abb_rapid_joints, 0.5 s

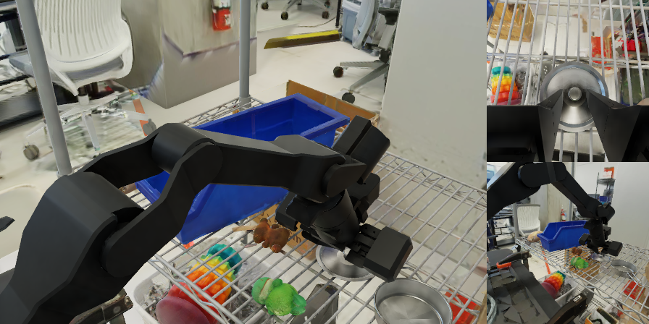R joints 6 143 114 -30 -2 -4, 596 65 25, 52 9 -85, 17 -99 0, 30. Camera 150 -241 509, 53 66 -54, 78 -63 0
MoveAbsJ [5.6,142.8,114.3,-29.9,-2.2,-3.7], vmax, fine, tool0;
g_MoveTo 30.3;

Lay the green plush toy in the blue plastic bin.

MoveAbsJ [3.7,140.1,114.2,-33.7,-7.1,-15.0], vmax, fine, tool0;
